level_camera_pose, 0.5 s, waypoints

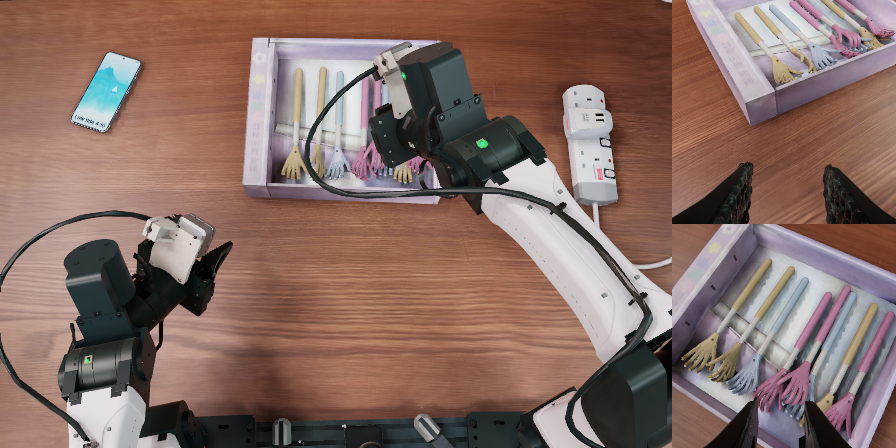R 66 700 370, -32 75 58, 89 2 46, 20. L -169 763 216, 46 52 72, 84 -1 -54, 33. Camera 906, -1 95 30, 100 1 0
R516675342468575558589502546020 L458691304546552572584499446033

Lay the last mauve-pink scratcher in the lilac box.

R517681341470578555588500548019
